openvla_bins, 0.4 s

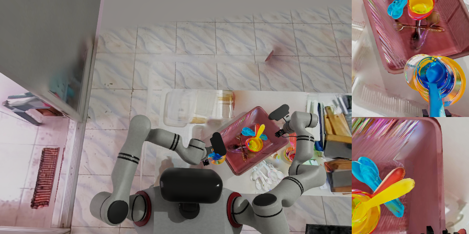R 553 81 1190, 13 21 97, 81 -58 2, 14. L 144 194 1095, 23 24 94, 26 92 -30, 26. Camera 1249, 0 -31 -95

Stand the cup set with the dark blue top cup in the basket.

83 117 132 127 122 107 0 129 128 128 128 129 131 0
